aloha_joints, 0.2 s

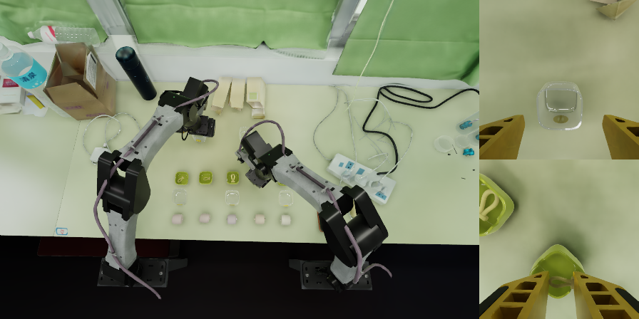R joints 36 111 74 -44 0 -9, 307 -81 41, 11 10 -99, 70 -71 1, 20. L joints -22 133 113 -59 -2 -14, 465 132 64, 20 -3 -98, -13 -99 1, 68. Camera 70 -26 903, 32 1 -95, 1 -100 -1
[-0.376, 2.317, 1.979, -1.037, -0.033, -0.246, 0.72, 0.628, 1.942, 1.291, -0.772, -0.008, -0.149, 0.21]

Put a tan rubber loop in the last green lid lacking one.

[-0.376, 2.318, 1.979, -1.037, -0.033, -0.246, 0.73, 0.629, 1.960, 1.296, -0.777, -0.010, -0.147, 0.15]
